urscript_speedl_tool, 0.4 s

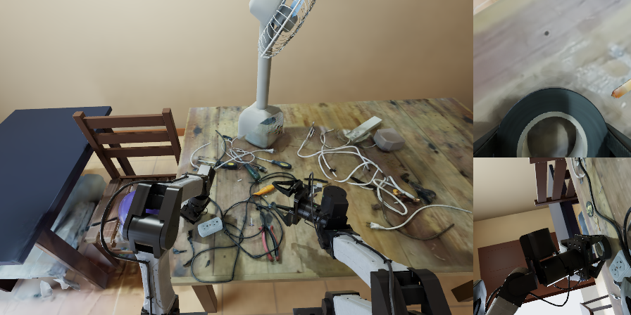R 113 630 436, -77 18 62, 6 98 -21, 97. L -190 801 481, -31 94 17, 46 0 89, 66. Camera 820, -2 72 70, 100 2 0

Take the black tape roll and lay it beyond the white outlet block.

speedl(in_tool([0.000, 0.000, 0.000, 0.00, 0.00, 0.00]), a=5) # right
rq_move(1) # right
speedl(in_tool([0.001, 0.002, 0.001, 0.00, 0.00, 0.00]), a=5) # left
rq_move(99) # left
